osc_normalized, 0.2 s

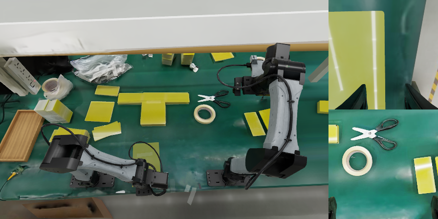R 276 -354 312, 45 2 -89, -1 -100 -3, 98. L -28 68 17, 0 2 -100, -100 -6 0, 38. Camera -168 -30 894, 53 1 -85, -1 -100 -2

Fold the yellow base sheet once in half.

[0.000, 0.000, 0.000, 0.000, 0.000, 0.000, -1.00, 0.000, 0.000, -0.034, 0.000, 0.000, 0.000, 0.22]
